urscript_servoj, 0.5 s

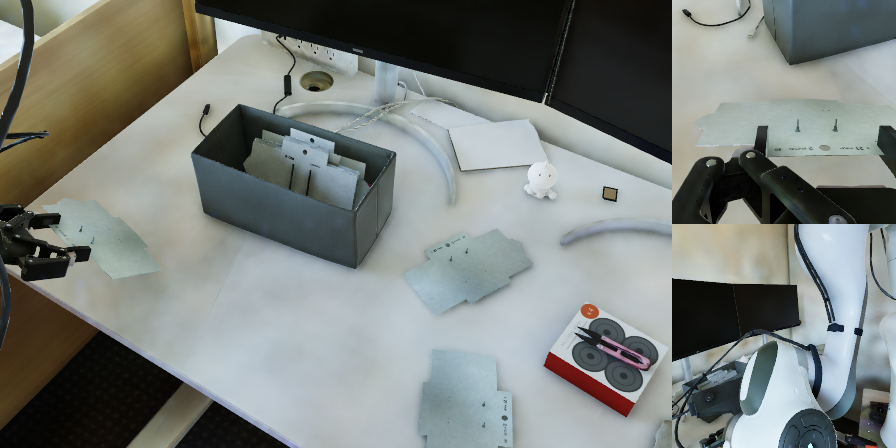R joints 28 12 25 -142 -87 120 -31, 428 270 122, 76 -36 -53, -43 -90 0, 79. Camera -72 -336 915, 62 25 -74, 38 -93 0
servoj([0.4864, 0.2046, 0.4325, -2.4717, -1.5205, 2.0876, -0.5381])
rq_move(26)

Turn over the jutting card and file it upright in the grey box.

servoj([0.2900, -0.1107, 0.2859, -2.5347, -1.1404, 2.5577, -1.1925])
rq_move(61)
